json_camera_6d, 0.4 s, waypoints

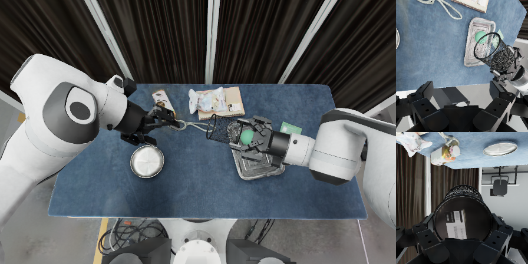R 120 3 673, -92 -26 29, -36 87 -35, 79. L -90 8 587, 61 34 72, 77 -48 -43, 85. Camera 854, -2 -38 -92
{"right": {"position": [0.120, 0.003, 0.673], "rotation": [0.161, 0.422, 0.892, -0.355, 0.868, -0.346], "gripper": 0.079}, "left": {"position": [-0.090, 0.008, 0.587], "rotation": [-0.199, -0.813, 0.547, 0.769, -0.475, -0.427], "gripper": 0.085}}

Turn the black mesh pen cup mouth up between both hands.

{"right": {"position": [0.120, 0.001, 0.675], "rotation": [0.151, 0.422, 0.894, -0.338, 0.872, -0.355], "gripper": 0.039}, "left": {"position": [-0.039, 0.001, 0.593], "rotation": [-0.418, -0.677, 0.605, 0.634, -0.695, -0.339], "gripper": 0.085}}
